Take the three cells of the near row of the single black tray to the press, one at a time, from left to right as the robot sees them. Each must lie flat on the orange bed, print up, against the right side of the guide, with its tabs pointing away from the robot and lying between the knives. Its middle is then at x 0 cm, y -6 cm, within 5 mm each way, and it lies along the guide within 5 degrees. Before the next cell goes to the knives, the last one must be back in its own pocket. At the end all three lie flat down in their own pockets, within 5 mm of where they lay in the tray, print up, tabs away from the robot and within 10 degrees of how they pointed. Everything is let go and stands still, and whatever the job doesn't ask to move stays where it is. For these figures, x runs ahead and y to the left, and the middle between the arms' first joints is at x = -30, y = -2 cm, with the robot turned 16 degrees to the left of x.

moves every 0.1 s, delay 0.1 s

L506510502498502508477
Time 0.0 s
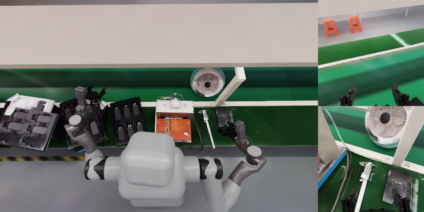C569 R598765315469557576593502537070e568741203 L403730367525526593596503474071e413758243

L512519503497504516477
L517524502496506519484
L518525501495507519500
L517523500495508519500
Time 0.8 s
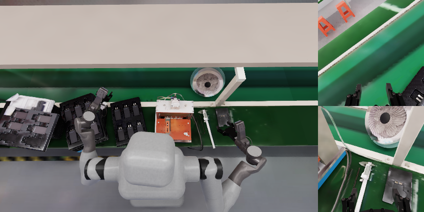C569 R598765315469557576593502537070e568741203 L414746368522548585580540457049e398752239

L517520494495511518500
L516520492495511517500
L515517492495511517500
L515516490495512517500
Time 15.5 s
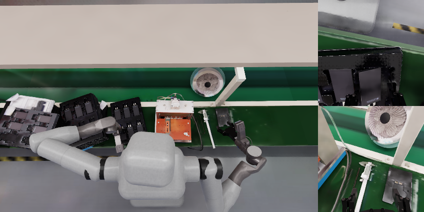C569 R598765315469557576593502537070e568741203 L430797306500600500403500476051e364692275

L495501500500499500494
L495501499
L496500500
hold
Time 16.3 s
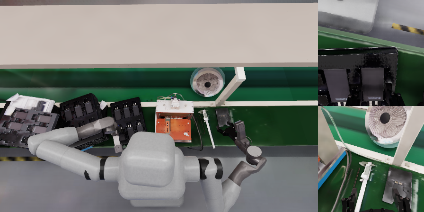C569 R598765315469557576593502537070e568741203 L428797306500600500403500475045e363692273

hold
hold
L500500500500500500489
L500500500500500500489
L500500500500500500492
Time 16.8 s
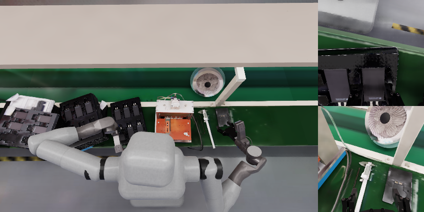C569 R598765315469557576593502537070e568741203 L428797306500600500403500475042e363692273

L500500500500500500492
L500500500500500500492
L500492501
L500483501
L502472503
L505467503
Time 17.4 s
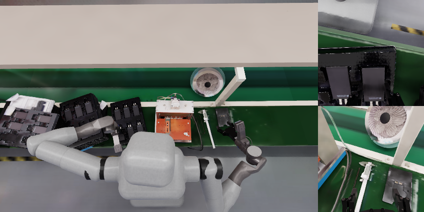C569 R598765315469557576593502537070e568741203 L428793305500600499403499475042e363691273

L518469504502503500490
L529473504502506500490
L535478504501507500490
L535482504501507500490
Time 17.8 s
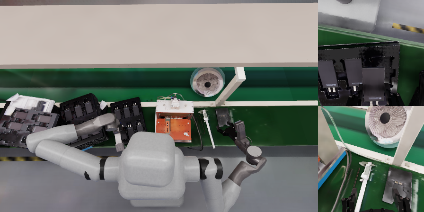C569 R598765315469557576593502537070e568741203 L435783306499600499402499479042e365688276

L533484504501506500490
L533484503501506500490e524483535
L534484504501506500490e528478535
L532484506501506500490
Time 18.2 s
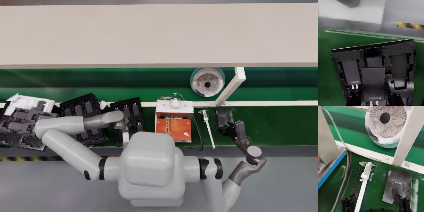C569 R598765315469557576593502537070e568741203 L449776307500600499401500486042e373685290

L532484505501506500490
L534484505501506500490
L533485504501506500490e535476525
L534486504501506500490e537472523
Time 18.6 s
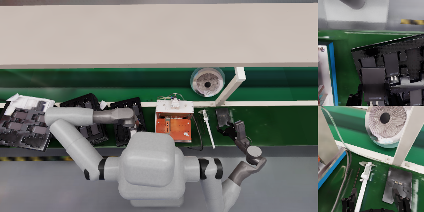C569 R598765315469557576593502537070e568741203 L462771308500600498400500494042e384679301

L533486506502506501490
L533488505502506500490
L535490504501504500490
L536492502e542480513
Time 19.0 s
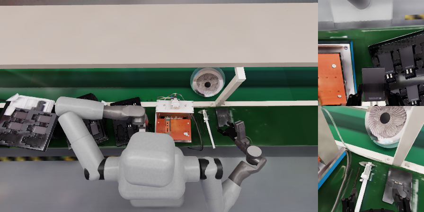C569 R598765315469557576593502537070e568741203 L475766309500600500400500501042e398672309

L537493501e543477510
L534495504
L536498503
L537499501e540491505
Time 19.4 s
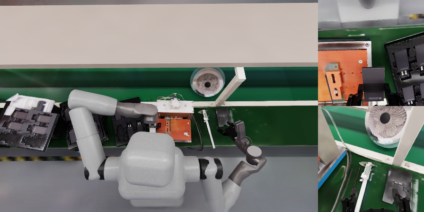C569 R598765315469557576593502537070e568741203 L489764310499600500400499502042e413667314

L536499500e541490502
L536499502
L536499501
L537499500
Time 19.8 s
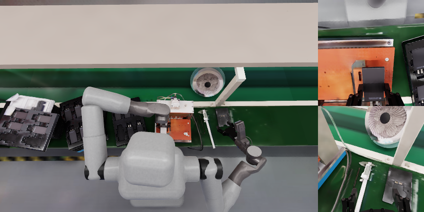C569 R598765315469557576593502537070e568741203 L504764310499600500400499502042e428665316

L534499500
L530499499
L517500499e518497497
L514503500e515498497
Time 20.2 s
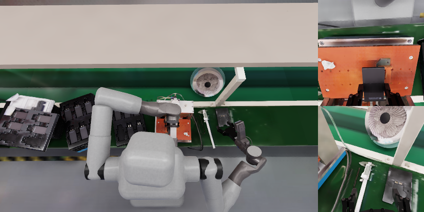C569 R598765315469557576593502537070e568741203 L516764310500600500400500502042e440667316

L513505502
L514505501
L511505500
L507503500
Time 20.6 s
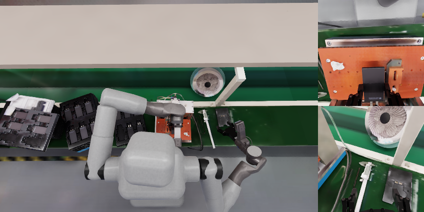C569 R598765315469557576593502537070e568741203 L521766311499600500400499502042e445668315

L503504500
L502506501
L502508501
L501507499
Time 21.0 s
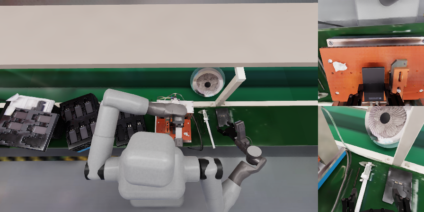C569 R598765315469557576593502537070e568741203 L523768311499600500400499502042e447670316

L502506499
L501503499
hold
hold
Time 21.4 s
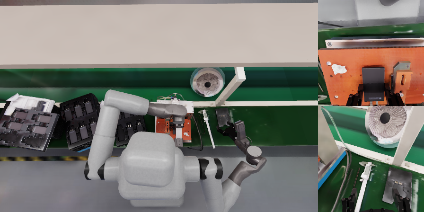C569 R598765315469557576593502537070e568741203 L523770311499600500400499502042e447673317

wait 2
L500500503
L500502505
L500502505
L500502506
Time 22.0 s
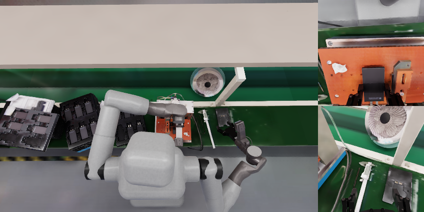C569 R598765315469557576593502537070e568741203 L523770312500600500400500502042e447674317

L500502508
L500502506
L500501506
L500501507
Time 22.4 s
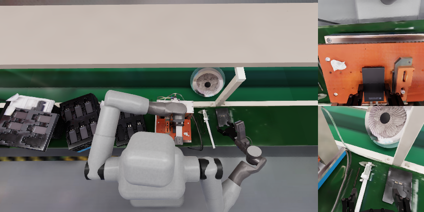C569 R598765315469557576593502537070e568741203 L523770314500600500400500502042e447674317

L499501506
L499501505
L500501507
L500501506
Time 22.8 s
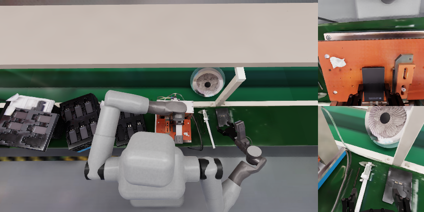C569 R598765315469557576593502537070e568741203 L524771316500600500400500502042e447675317

L499502503
L499502501
L499502501
L500502501
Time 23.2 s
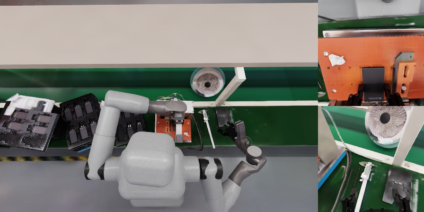C569 R598765315469557576593502537070e568741203 L523771317499600500400499502042e447675317

L500502501
L500500500
hold
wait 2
L500500500500500500514
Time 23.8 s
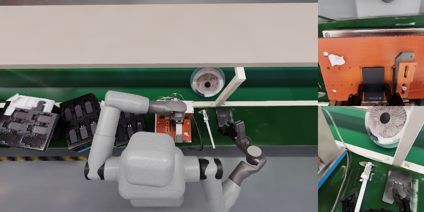C569 R598765315469557576593502537070e568741203 L524771317500600500400500502042e447675317

L500500500500500500507
hold
hold
hold
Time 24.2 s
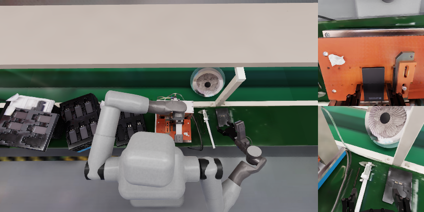C569 R598765315469557576593502537070e568741203 L524771317500600500400500502049e447675317

hold
L500496500
L500492500
L507493500500500499460
L512496500500500498460
L517500499499500496469
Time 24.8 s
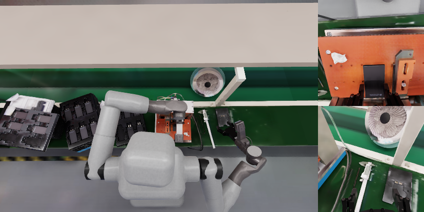C569 R598765315469557576593502537070e568741203 L525769317500600500400500503028e447677317

L519502497499500496489
L516503497499500497500
L515505493497499497500
L510506495
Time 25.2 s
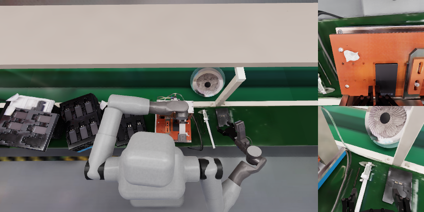C569 R598765315469557576593502537070e568741203 L530770318504600501400503503004e447688318

L506508495
L501506498
L498505499
L493502500
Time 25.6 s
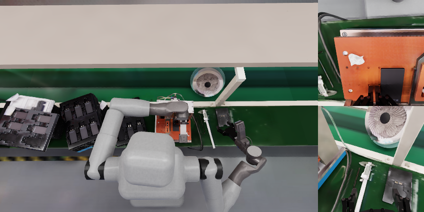C569 R598765315469557576593502537070e568741203 L532772317505600499400505502004e447695318

L490501501e493483503
L492501501e496478502
L492500505
L492500503
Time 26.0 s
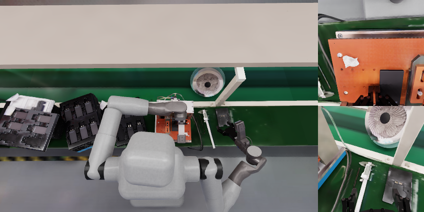C569 R598765315469557576593502537070e568741203 L529773316505600499400505502004e445690318

L495500501e499482500
L496500501e501478500
L494499504
L496500501
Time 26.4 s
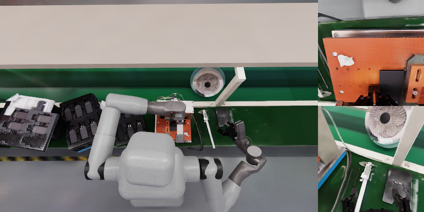C569 R598765315469557576593502537070e568741203 L528773317505600499400505502004e444685319

L497500501
L500501501
L503501501
L503501501e508489497
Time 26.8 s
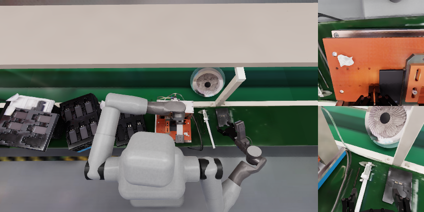C569 R598765315469557576593502537070e568741203 L528773317505600499400505502003e444684318

Le506489498
L500499503
hold
hold
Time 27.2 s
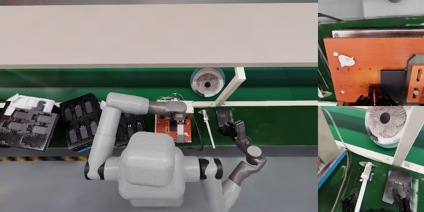C569 R598765315469557576593502537070e568741203 L528773317505600499400505502003e446682318

L500500493
L500500486
L500500480
L500499478
